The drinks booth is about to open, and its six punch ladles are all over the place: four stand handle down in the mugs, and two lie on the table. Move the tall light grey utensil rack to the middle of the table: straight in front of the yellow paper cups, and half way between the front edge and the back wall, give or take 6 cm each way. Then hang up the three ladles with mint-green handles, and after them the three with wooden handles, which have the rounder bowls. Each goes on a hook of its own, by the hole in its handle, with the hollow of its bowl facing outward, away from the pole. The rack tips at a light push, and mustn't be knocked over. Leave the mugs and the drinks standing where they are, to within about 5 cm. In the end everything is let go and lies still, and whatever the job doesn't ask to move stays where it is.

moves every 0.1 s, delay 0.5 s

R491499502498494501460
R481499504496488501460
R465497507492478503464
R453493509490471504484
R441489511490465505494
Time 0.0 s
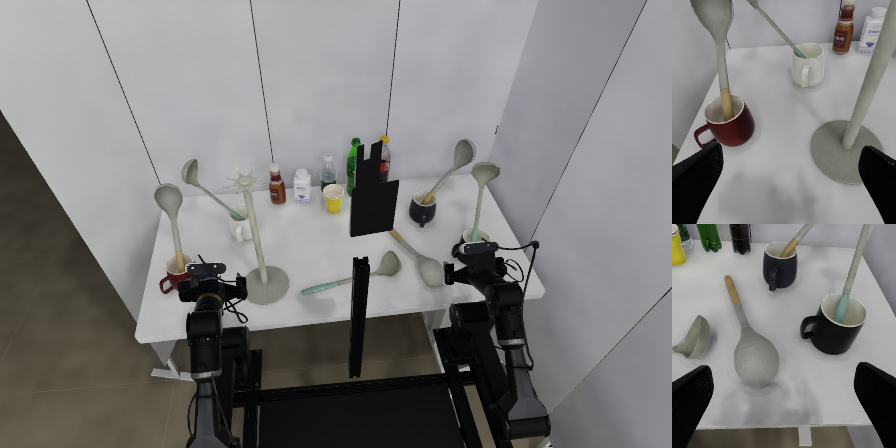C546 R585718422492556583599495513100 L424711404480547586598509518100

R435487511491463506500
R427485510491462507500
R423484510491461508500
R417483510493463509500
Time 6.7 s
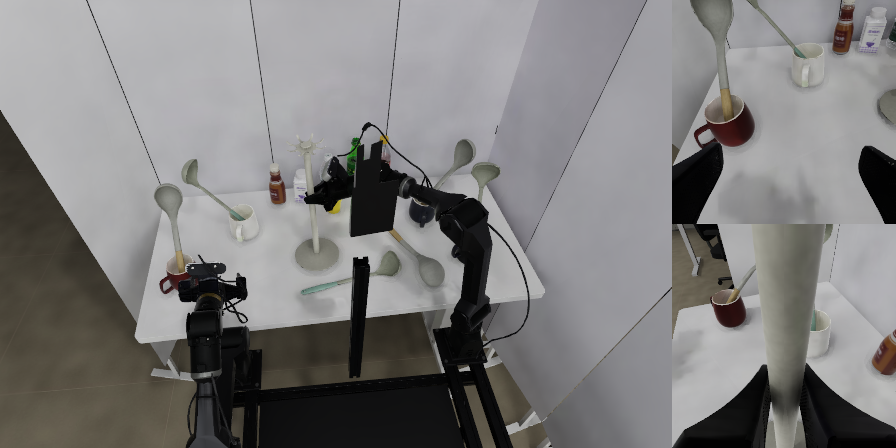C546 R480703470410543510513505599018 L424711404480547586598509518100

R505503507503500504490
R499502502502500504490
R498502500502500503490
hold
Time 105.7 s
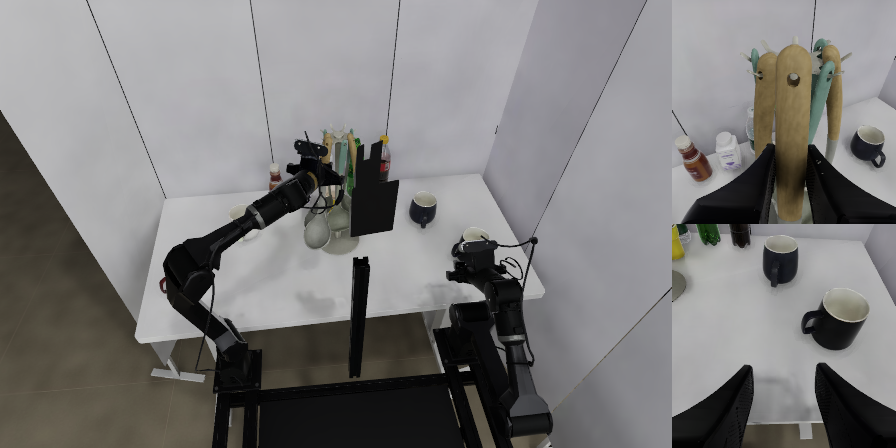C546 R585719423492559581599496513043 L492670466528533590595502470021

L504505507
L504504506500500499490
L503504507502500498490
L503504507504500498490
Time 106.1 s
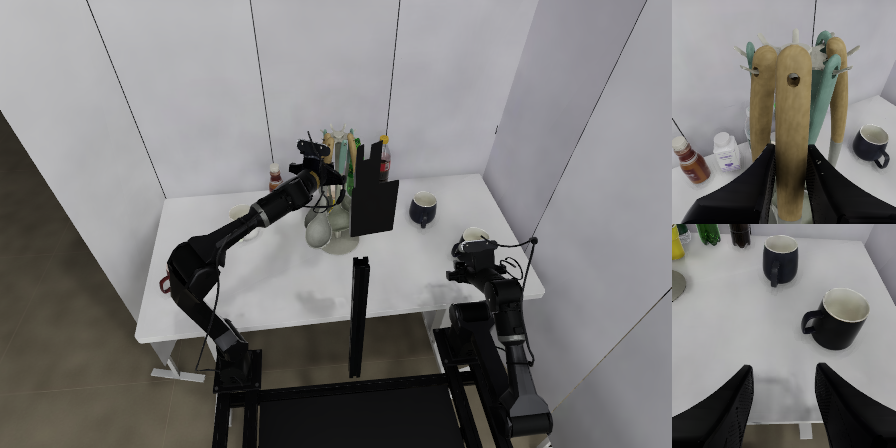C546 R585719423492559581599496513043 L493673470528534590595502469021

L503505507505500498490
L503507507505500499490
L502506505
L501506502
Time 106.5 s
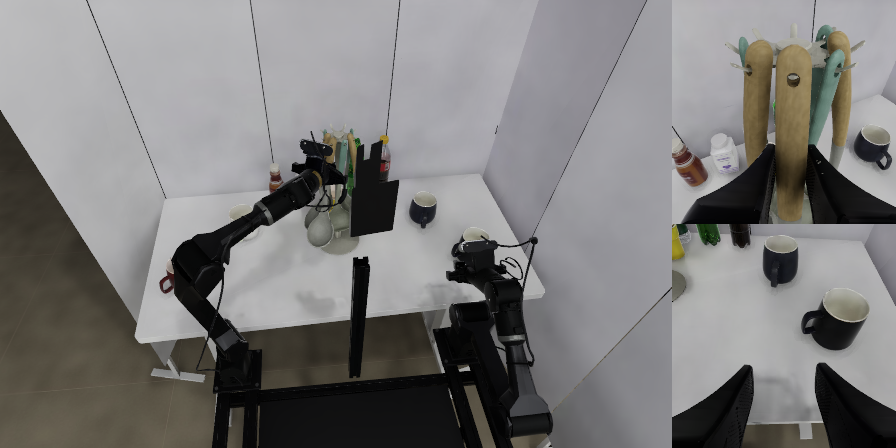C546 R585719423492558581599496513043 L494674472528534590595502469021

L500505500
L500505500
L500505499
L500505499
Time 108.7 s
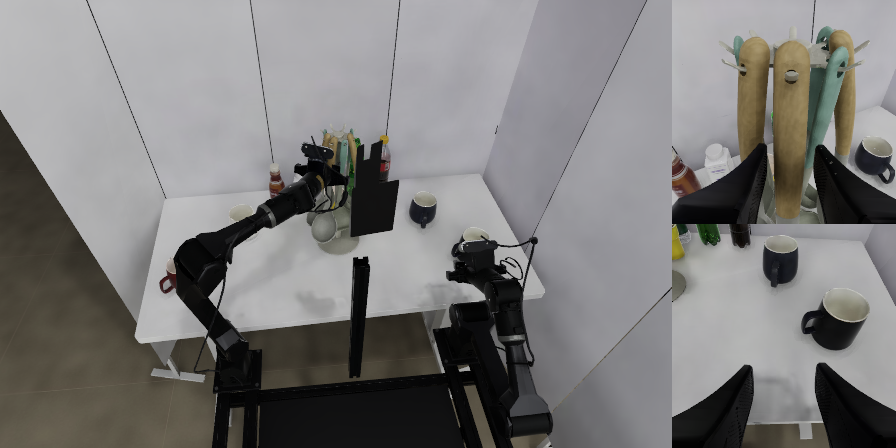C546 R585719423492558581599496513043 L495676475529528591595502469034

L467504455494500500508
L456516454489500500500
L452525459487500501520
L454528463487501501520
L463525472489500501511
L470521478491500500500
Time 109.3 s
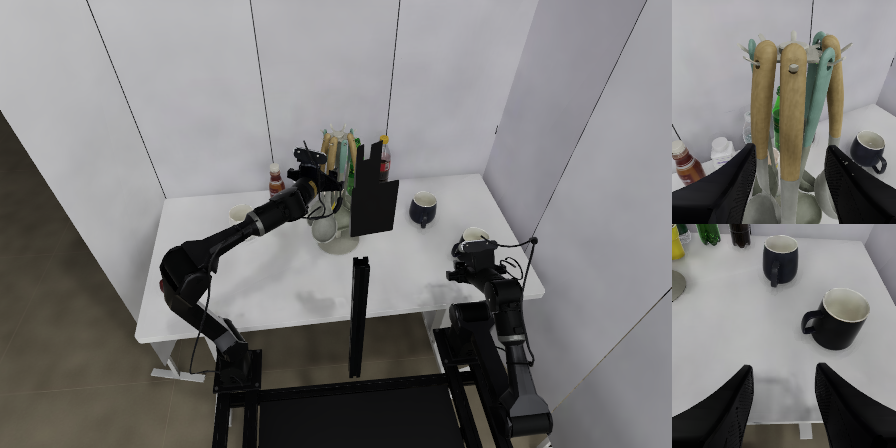C546 R585719423492558581599496513043 L491673465530528591595501469050

L483513487495500500500
L491507493
L496504497
L497503499
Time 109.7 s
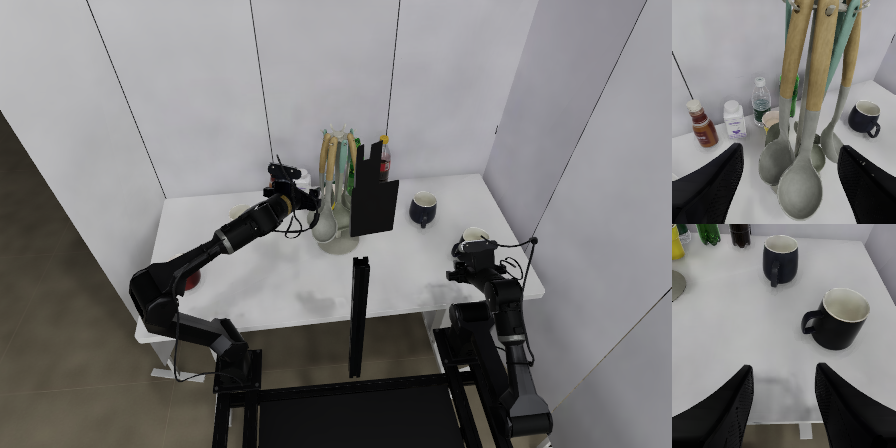C546 R585719423492558581599496513043 L477679451531539587595496468069

L497502499
L498502499
L498501499
L499501499
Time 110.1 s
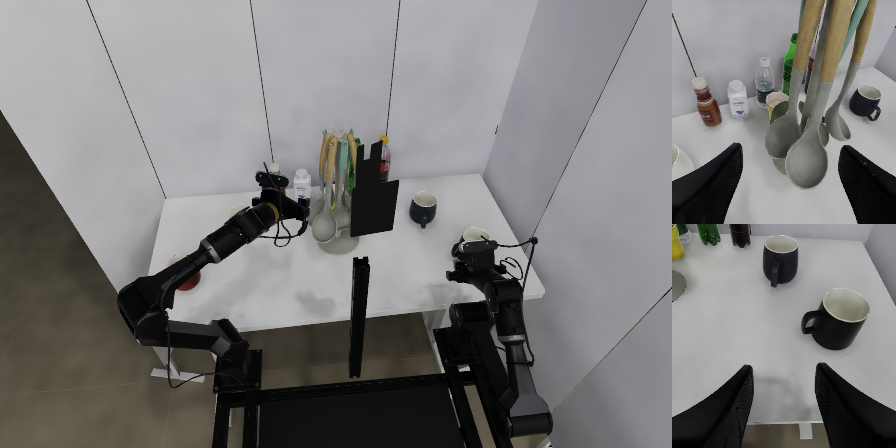C546 R585719423492558581599496513043 L472682446532543584594493468070

hold
hold
hold
hold
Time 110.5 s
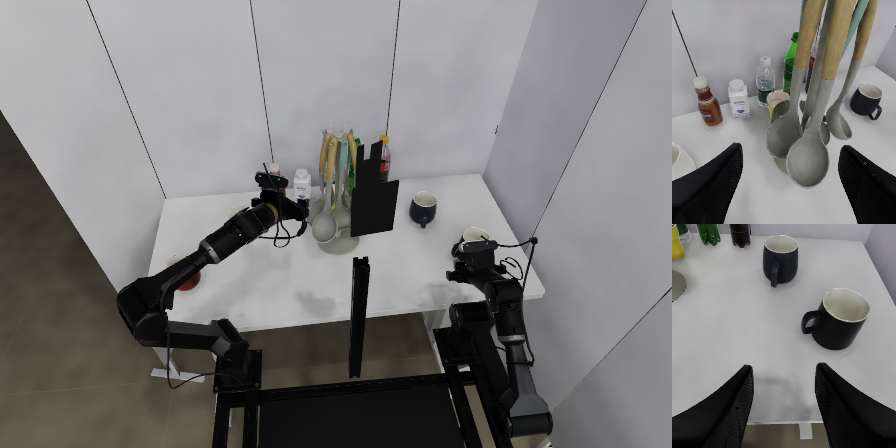C546 R585719423492558581599496513043 L472683446532543584595494468070

hold
hold
hold
hold
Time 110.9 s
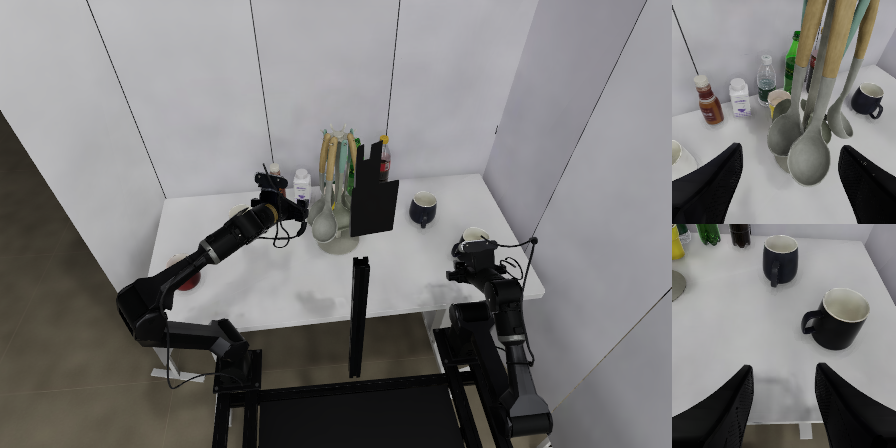C546 R585719423492558581599496513043 L471683446531544584595494468070

hold
hold
hold
hold
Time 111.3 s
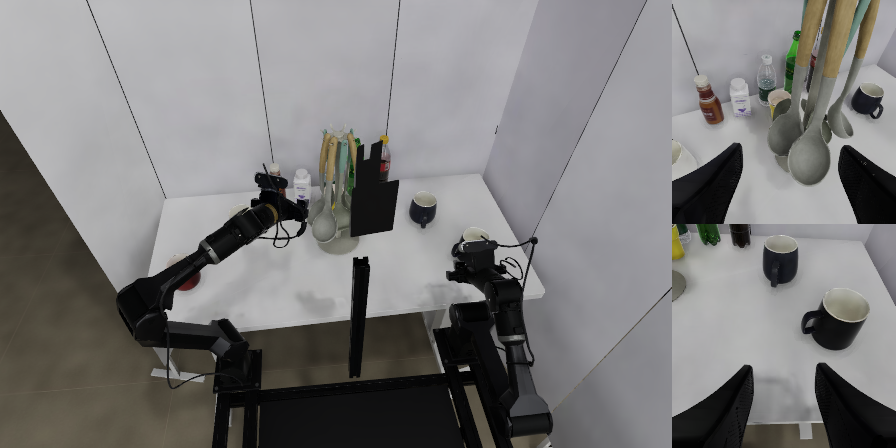C546 R585719423492558581599496513043 L471683446531544584595494468070

hold
hold
hold
hold
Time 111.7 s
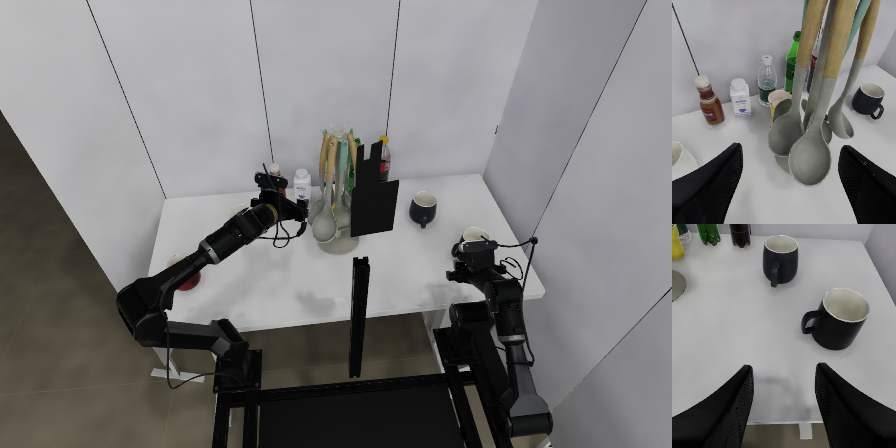C546 R585719423492558581599496513043 L471683446531544584595494469070

done
